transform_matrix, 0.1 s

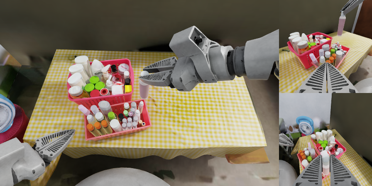R 560 -146 306, 39 67 -63, 87 -48 2, 25. L 436 113 176, 62 -58 -53, -68 -73 0, 0. Base. Camera 273 -110 716, 48 -3 -88, -8 -100 -1
right matrix: 0.293 0.875 0.386 0.560 0.562 -0.484 0.671 -0.146 0.774 0.021 -0.633 0.306; gripper: 0.025
left matrix: 0.386 -0.685 0.618 0.436 -0.360 -0.729 -0.582 0.113 0.849 0.002 -0.528 0.176; gripper: 0.000
base: 0.000 0.000 0.000

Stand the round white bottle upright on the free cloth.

right matrix: 0.358 0.809 0.467 0.564 0.521 -0.588 0.620 -0.204 0.775 0.021 -0.631 0.305; gripper: 0.020
left matrix: 0.388 -0.683 0.618 0.436 -0.361 -0.730 -0.580 0.113 0.848 0.002 -0.530 0.176
